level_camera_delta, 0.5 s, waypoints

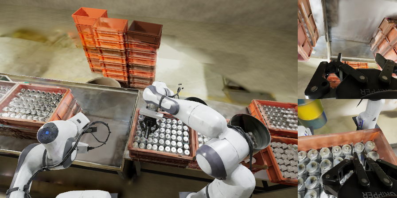R 11 863 391, -20 69 -69, -96 1 29, 14. L -334 764 383, -1 87 49, -100 -1 -1, 88. Camera 1126, 2 78 62, 100 -3 0

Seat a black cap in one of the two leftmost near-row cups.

R492500499501506501486
